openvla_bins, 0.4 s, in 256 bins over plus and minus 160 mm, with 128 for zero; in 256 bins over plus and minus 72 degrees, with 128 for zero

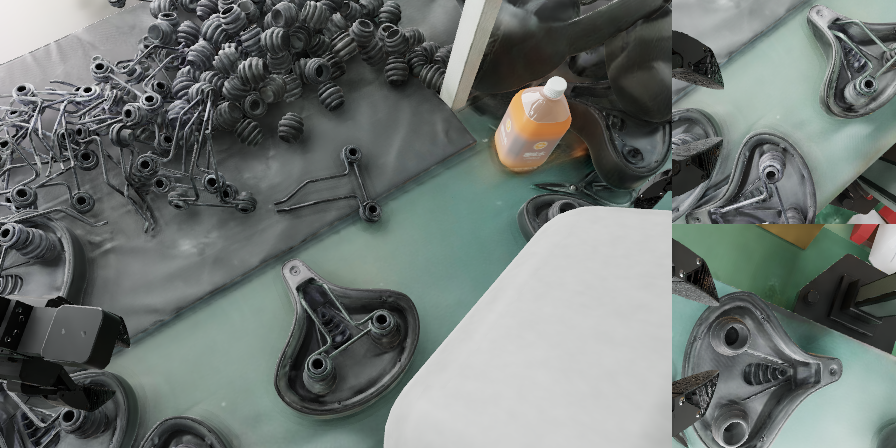R 492 14 791, -22 62 75, -79 -56 23, 65. L -267 174 628, 25 43 86, -14 90 -41, 50. Camera 873, 0 -41 -91

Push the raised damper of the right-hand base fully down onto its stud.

124 148 154 128 129 128 183 128 128 128 128 128 128 137
